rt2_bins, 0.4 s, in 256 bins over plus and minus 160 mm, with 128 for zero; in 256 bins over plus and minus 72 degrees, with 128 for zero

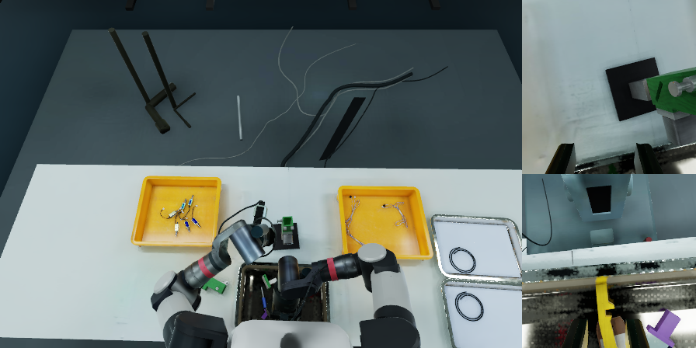R 81 4 56, -45 6 -89, 11 99 1, 26. L 362 82 176, 37 -18 -91, -18 -98 12, 44. Camera 30 56 1309, 45 3 -89, 3 -100 -2

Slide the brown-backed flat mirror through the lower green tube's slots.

0 117 127 111 126 127 137 107 128 128 128 128 128 128 8
